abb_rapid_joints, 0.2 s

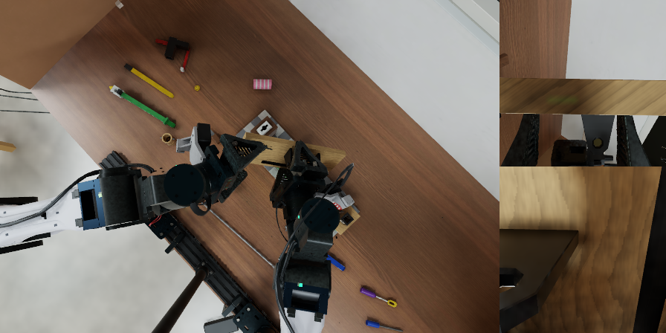R joints 37 86 76 -19 -12 105, 352 56 309, 57 68 -47, -56 -10 -82, 78. L joints -34 58 71 -43 -12 -113, 281 108 352, 81 -29 -51, 55 11 83, 92. Camera 236 56 911, 7 8 -99, 72 -69 -1
T_ROB_R: MoveAbsJ [36.5,85.9,76.4,-18.8,-11.5,105.1], vmax, fine, tool0;
T_ROB_R: g_MoveTo 78.1;
T_ROB_L: MoveAbsJ [-33.7,57.5,70.5,-43.4,-11.6,-113.3], vmax, fine, tool0;
T_ROB_L: g_MoveTo 92.0;

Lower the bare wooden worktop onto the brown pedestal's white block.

T_ROB_R: MoveAbsJ [36.5,85.8,76.2,-18.7,-11.6,105.3], vmax, fine, tool0;
T_ROB_R: g_MoveTo 37.3;
T_ROB_L: MoveAbsJ [-32.6,59.0,69.6,-42.2,-10.2,-112.3], vmax, fine, tool0;
T_ROB_L: g_MoveTo 93.0;
